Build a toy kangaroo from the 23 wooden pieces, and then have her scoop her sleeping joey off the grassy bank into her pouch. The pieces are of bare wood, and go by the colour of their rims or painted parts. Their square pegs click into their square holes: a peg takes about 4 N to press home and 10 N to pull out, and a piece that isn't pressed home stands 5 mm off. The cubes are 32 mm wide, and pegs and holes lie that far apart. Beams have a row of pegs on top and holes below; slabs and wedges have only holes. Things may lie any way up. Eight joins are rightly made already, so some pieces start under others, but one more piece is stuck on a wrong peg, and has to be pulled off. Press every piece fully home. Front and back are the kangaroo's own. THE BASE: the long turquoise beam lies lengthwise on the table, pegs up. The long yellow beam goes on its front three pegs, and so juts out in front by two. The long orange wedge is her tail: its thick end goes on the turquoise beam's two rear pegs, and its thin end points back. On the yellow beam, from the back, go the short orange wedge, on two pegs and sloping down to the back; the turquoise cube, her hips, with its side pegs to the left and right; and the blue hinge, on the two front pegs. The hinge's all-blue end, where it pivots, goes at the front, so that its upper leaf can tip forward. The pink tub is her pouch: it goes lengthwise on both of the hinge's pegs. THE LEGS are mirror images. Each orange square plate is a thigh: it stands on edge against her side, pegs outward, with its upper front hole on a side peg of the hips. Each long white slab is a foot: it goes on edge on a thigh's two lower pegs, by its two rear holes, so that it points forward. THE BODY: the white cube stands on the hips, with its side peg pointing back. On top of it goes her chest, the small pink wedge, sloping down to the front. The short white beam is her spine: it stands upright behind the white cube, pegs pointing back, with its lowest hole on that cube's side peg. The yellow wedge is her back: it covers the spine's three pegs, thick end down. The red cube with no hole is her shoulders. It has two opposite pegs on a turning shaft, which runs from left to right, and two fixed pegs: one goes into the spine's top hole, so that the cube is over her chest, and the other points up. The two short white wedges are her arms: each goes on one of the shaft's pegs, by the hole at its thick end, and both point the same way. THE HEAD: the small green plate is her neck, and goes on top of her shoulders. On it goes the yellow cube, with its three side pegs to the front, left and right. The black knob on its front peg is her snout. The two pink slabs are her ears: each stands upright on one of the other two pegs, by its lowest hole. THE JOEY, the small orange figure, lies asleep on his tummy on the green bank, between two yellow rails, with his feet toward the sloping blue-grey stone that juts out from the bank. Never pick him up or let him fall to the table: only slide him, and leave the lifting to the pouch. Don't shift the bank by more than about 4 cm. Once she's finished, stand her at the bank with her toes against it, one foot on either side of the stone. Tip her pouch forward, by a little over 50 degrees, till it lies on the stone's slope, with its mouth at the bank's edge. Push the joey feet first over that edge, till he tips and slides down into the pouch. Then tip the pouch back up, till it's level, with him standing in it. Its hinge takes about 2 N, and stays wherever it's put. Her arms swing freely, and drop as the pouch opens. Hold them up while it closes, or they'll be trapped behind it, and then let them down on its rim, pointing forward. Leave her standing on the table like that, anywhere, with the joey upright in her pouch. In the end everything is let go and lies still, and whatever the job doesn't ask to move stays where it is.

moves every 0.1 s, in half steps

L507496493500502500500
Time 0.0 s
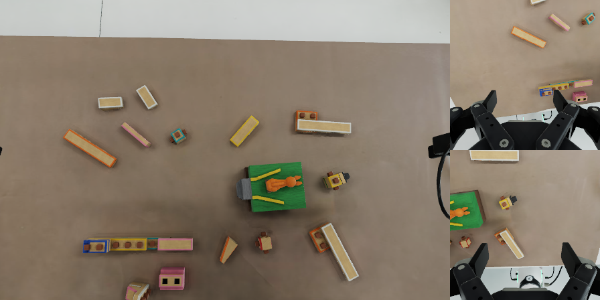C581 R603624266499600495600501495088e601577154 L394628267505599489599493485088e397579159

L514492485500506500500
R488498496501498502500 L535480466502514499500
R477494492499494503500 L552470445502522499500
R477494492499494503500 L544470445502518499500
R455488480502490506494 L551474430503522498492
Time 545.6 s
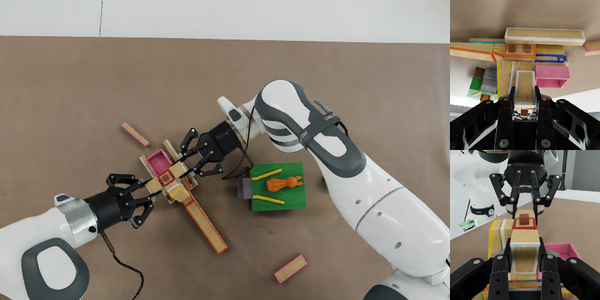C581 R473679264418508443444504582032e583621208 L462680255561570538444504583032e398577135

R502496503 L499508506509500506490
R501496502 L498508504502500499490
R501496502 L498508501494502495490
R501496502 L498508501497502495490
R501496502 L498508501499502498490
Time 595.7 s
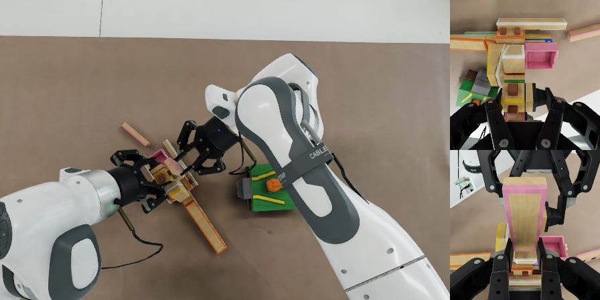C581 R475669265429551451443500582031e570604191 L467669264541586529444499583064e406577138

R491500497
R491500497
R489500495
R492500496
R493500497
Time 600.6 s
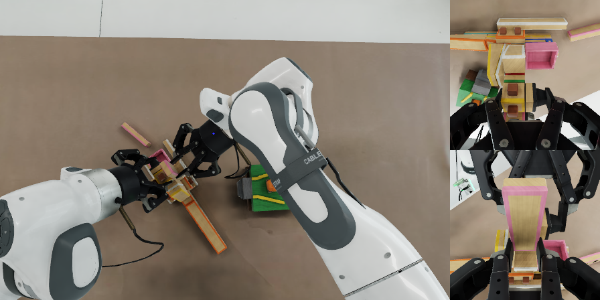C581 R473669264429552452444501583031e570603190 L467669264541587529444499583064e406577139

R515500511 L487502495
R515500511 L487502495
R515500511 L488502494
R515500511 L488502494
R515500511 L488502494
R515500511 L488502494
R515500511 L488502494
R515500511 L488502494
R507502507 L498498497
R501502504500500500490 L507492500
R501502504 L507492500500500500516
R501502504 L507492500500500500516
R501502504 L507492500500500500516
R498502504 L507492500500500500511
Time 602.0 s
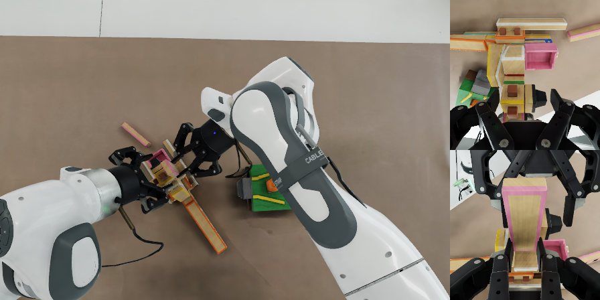C581 R474669264429551452444501583031e570603190 L467669264541587529444499583080e406577139

R497502502 L509492499
R494502502 L509494499
R494502502 L508496497
R494502502 L506498498
R494502502
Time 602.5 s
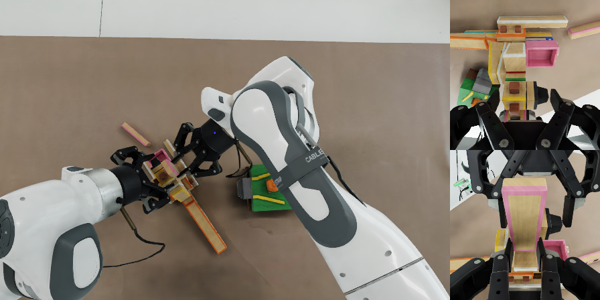C581 R474669264429551451444501583031e570604190 L469668264541587529444499583080e406577139

R494502502
R496502501
R496502501 L493494497
L489488495
R497500499 L479468490
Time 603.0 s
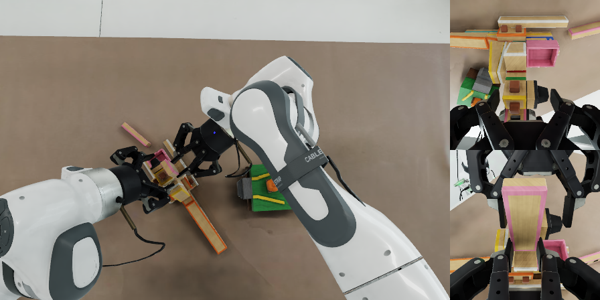C581 R473669264429551451444501583031e570604190 L468668264541587528444500583080e406577138

L470450484
L458428488502506503500
L449412494503512508500
L454422498504512509500
L454426515505522511490
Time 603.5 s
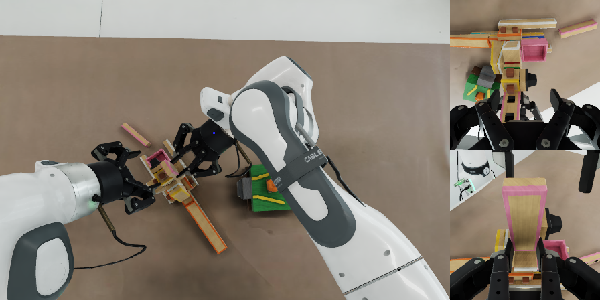C581 R473669264429551451444501583031e570604190 L463656264540588526447499585080e405577135

L454434529506530513490
L460446533504530512491
L455460551505536514495
R502500499 L455474568503544515500
L469492560501536512495
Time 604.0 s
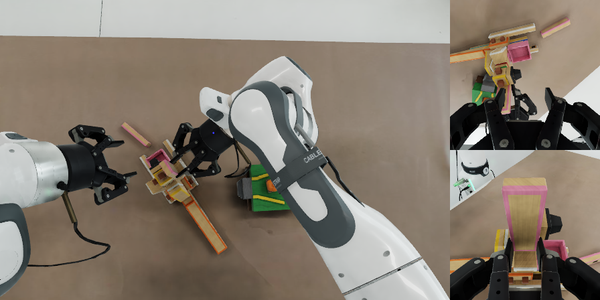C581 R473669264429551451444501583031e569604190 L454646269537591521464493593065e404577139

L466502574500540510495
L464508581499544513495
L456510587500552514491
L452512592500556514495
L458534587499558513490
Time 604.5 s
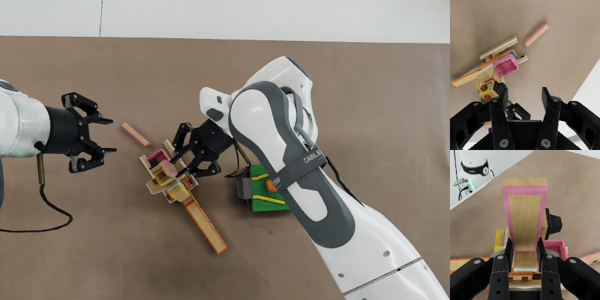C581 R473669264429551452444501583031e569604190 L445647281533594512490491599056e402579155

L465556580498558511494
L478580564498552508489
L490594548499546506495
L493598536499542506495
L497596527499540506500
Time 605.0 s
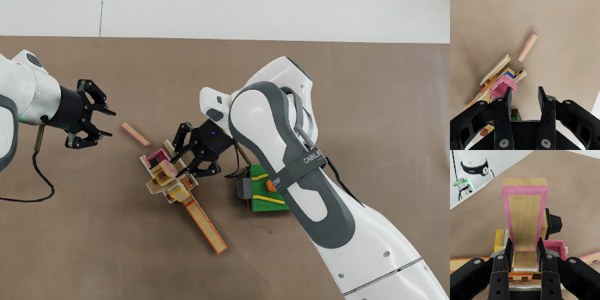C581 R473669264429552452444501583031e569604190 L439661289530595500518494598045e400584172

L497596524502540506500
L500598524502538506500
L504574524502530503500
L507576527504530502500
L507582527504532502500
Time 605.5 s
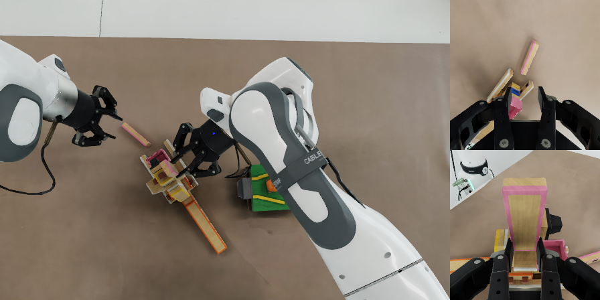C581 R473669264429552452444501583031e570603190 L437676290527596493535497594045e399588180

L505594528504536502500
L508578526504530502500
L507582527502530503500
L507582527502532503500
L507584527504532502500
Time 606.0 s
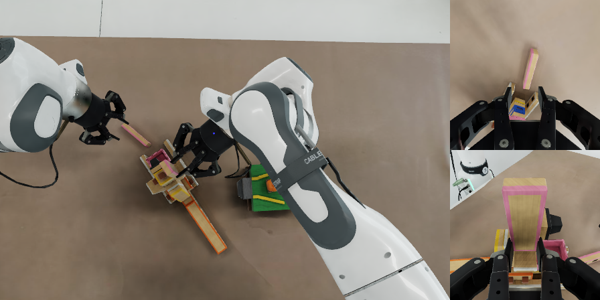C581 R473669264429552452444501583031e570603190 L436690291525596487550499587045e399593187

L507576527504528502500
L507570524504524502500
L508558521504520502500
L508550521504518502500
L506544520504518502500
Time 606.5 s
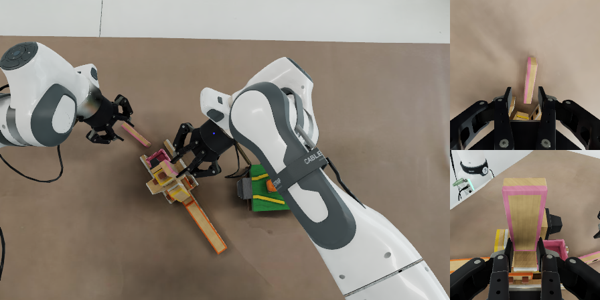C581 R473669264429552452444501583031e570603190 L436700293523596484558500581045e398598193

L506538520506516501500
L507536517506514501500
L507530517506512501500
L507530514504512502500
L507530514505512504500
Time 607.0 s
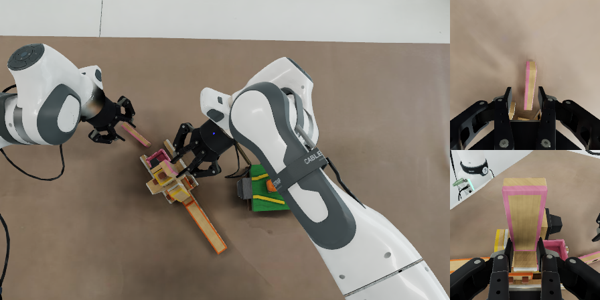C581 R473669264429552452444501583031e570603190 L436704293523596483561500579045e398600195

L507532514505512504500
L509528516506510501500
L509522516506508501500
L506518515506508501500
L507514514506508501500
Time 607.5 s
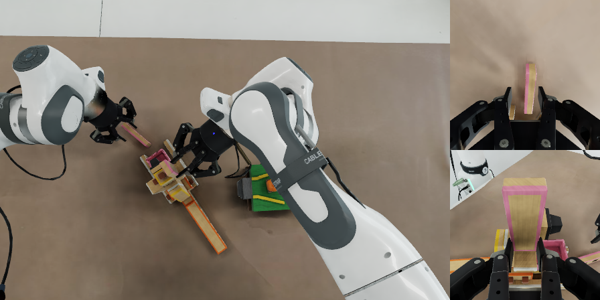C581 R473669264429552452444501583031e570603190 L436706293522596482562500579045e399601196

L507514514506508501500
L507514514506508501500
L508514512504506502500
L506510508
L503506505
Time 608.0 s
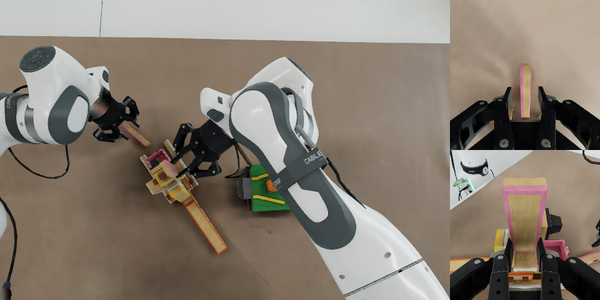C581 R473669264429552452444501583031e570603190 L437708295521596484564499577045e400601196

hold
L496498501
L494496499
L496498498
L499498496
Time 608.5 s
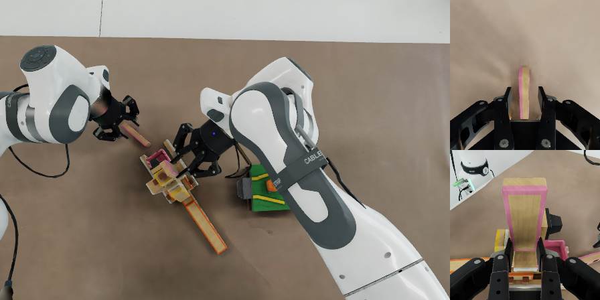C581 R473669264429552452444501583031e570603190 L437708295521596484565499576045e400602197

L499498496
L499498496
L499498496
L499498496
L499498496
L499498496
L499498496
L499498496
L499498496
L499498496
L499498496
L501504494
L503508493
L504514492
L505520494
L508524494
L508522497
L507522500
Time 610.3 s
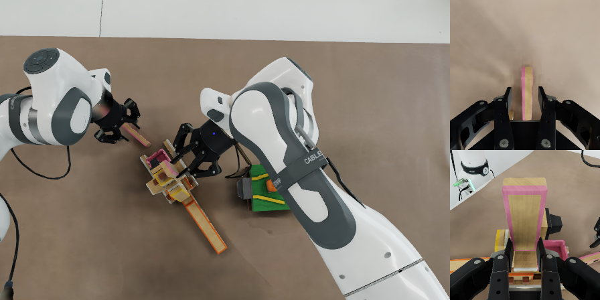C581 R473669264429551452444501583031e570603190 L437710293521596483565500576045e400602197

L507522503
L508520504
L506516505
L507514507
L507514507
L507514507
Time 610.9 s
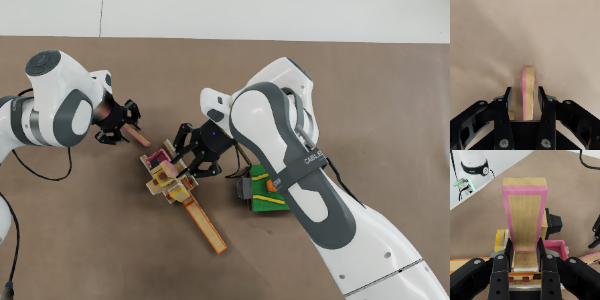C581 R473669264429551452444501583031e570603190 L437711293521596483565500576045e400602197

L507514507
L506512505
L505508504
L504504502
hold
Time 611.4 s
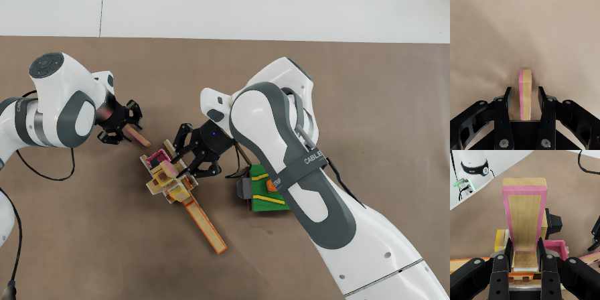C581 R473669264429551452444501583031e570603190 L438713294521596484565499576045e400602197

hold
L498498501500500500460
L498498501500500500460
L498498501500500500460
L498498501500500500473
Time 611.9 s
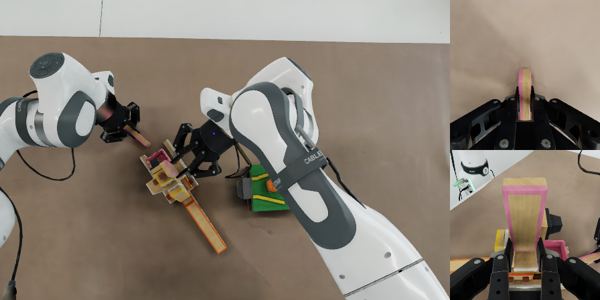C581 R473669264429551452444501583031e570603190 L438713294521596484565499576017e400602197

L498498501500500500483
L498498501500500500484
L498498501500500500484
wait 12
L502492499
L502484499
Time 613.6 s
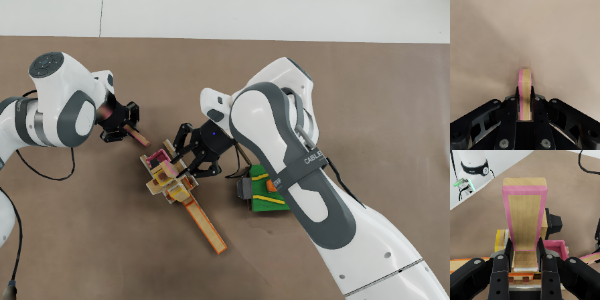C581 R473669264429551452444501583031e570603190 L438712294521597484565499576016e401602197

L502460496503500501490
L503440493505502504490
L503406486514502510490
L500380478520504515490
L497362468529504524490
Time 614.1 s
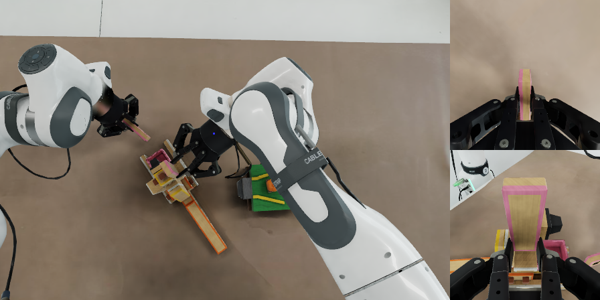C581 R473669264429551452444501583031e570603190 L440700297518598492567494574016e402597192

L492354457534504532490
L491354452540502536490
L491356452542502536490
L491362452542502536490
L488366455541502535490
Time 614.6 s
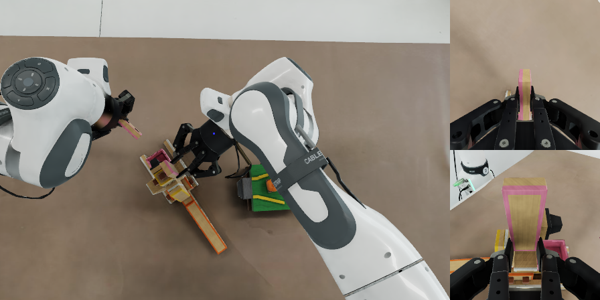C581 R473669264429551452444501583031e570603190 L442670293498599516572490569016e405585172

L490368458541502535490
L490368461543504534490
L496380459543504534490
L500392454544504535490
L509422440542504536490
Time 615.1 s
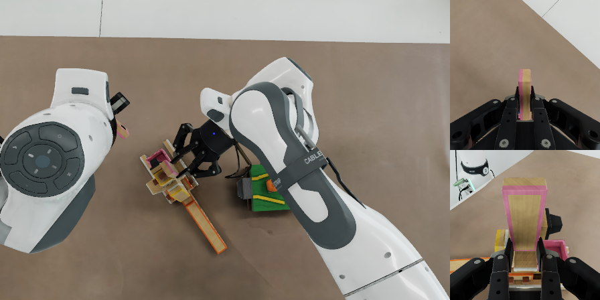C581 R473669264429551452444501583031e570603190 L442645289479589541576489564016e405579155

L517448430541504535490
L523478418541504535490
L524496412541504535490
L524506408542504536490
L524508405542506536490
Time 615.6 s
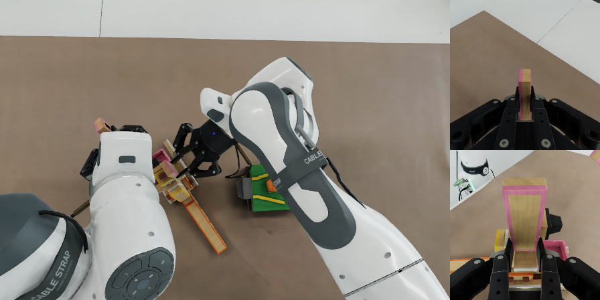C581 R473669264429551452444501583031e570603190 L449640278462570561580491559016e405577142

L523510404541506538490
L519510404541504538490
L515522407541502538490
L515534409541502538490
L505532431531502530490
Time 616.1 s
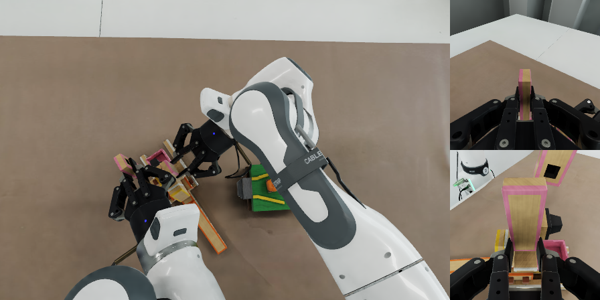C581 R473669264429551452444501583031e570603190 L456644263452545575583496556016e407577133

L503540444526502523490
L497538461521502520490
L497540468520502518490
L501540473517502515490
L506542481514502513490
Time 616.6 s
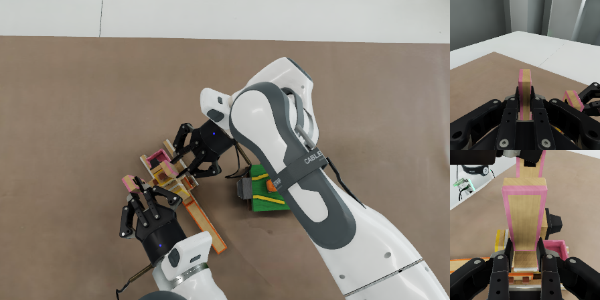C581 R473669264429551452444501583031e570603190 L456650256448532579583499555016e409578132

L508540490510502510490
L507536495507502507490
L506534498507502507490
L504528499506502505490
L508524502506502505490
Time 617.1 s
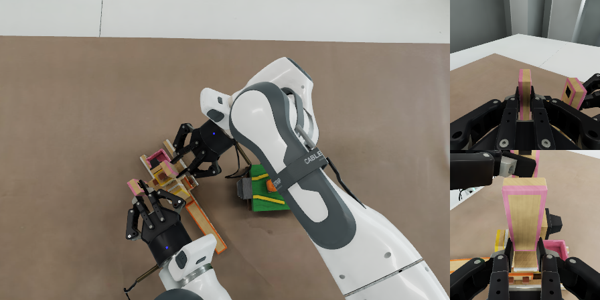C581 R473669264429551452444501583031e570603190 L457654255447529580583500556016e411578135

L511522505505502504490
L511516505505502504490
L512512506507502503490
L512508506507502503490
L512508506506502501490
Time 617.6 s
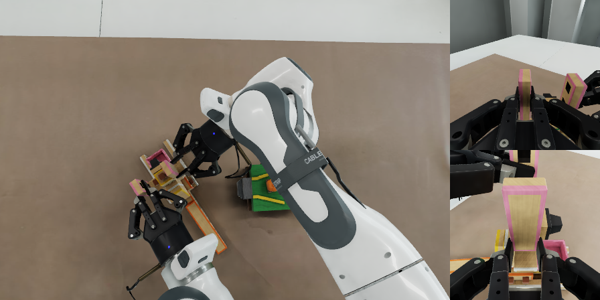C581 R473669264429551452444501583031e570603190 L458656255447528580583500555016e411578137

L511508505
L509506506
L509506506
L509506506
L508508504
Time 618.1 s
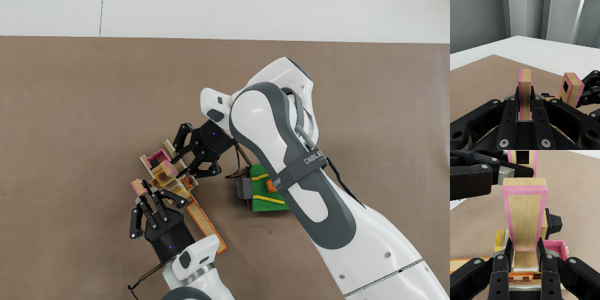C581 R473669264429551452444501583031e570603190 L458656255447527581584499555016e411578138

L503506505
L501504504
L498500504
hold
hold
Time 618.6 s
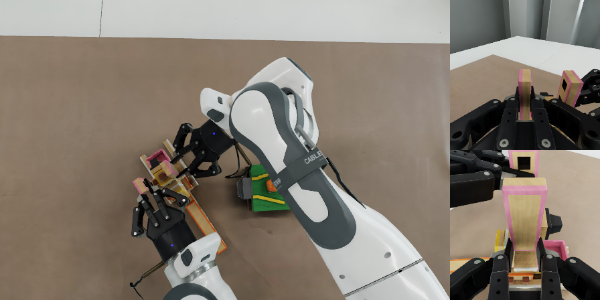C581 R473669264429551452444501583031e570603190 L459657256447526581584499555016e412578140

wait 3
L500500500501498502490
L500502500
L503504501
L504506502
L503506505
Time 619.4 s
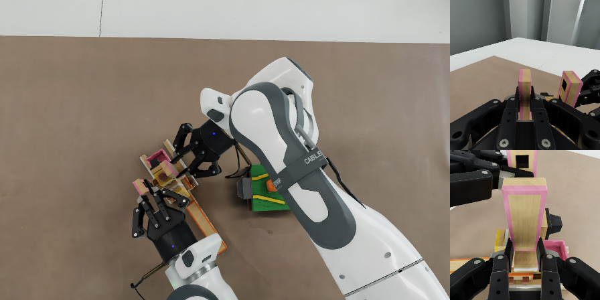C581 R473669264429551452444501583031e570603190 L459657255447525581583500555016e412578140

L503506505
L502504503
L502504503
hold
hold
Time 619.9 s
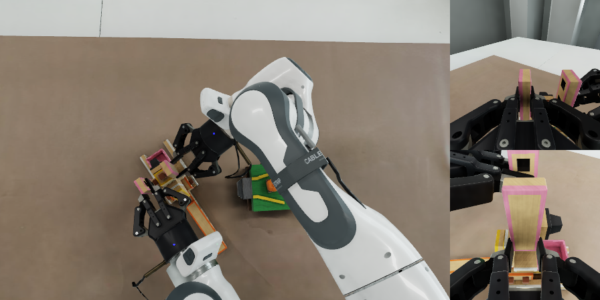C581 R473669264429551452444501583031e570603190 L459657256446526580583499556016e412578141

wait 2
L500498500
L503498501
L504498502
L504500502
L504500502
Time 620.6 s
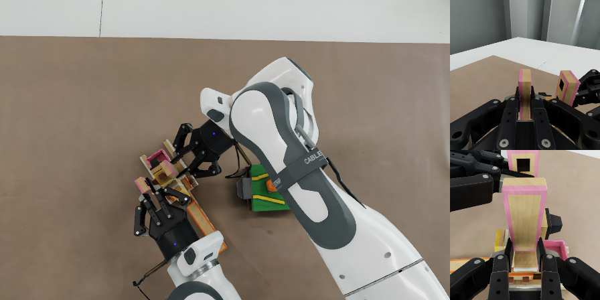C581 R473669264429551452444501583031e570603190 L460657256446525581583499556016e413578142

L505502504
L508502504
L510502508
L513502508
L513502508
